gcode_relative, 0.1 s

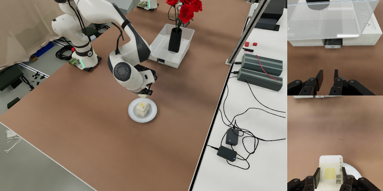R 581 -673 154, 0 48 -88, 100 -1 0, 46. L 491 142 73, 1 -65 -76, -100 -2 1, 28. Camera 855 -1141 872, -30 50 -81, 87 49 -2

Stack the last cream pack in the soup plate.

T1 G91 G1 X2.2 Y-9.9 Z-1.1
T2 G91 G1 X0.0 Y0.0 Z0.0 A0.0 B0.0 C0.0 S28.3
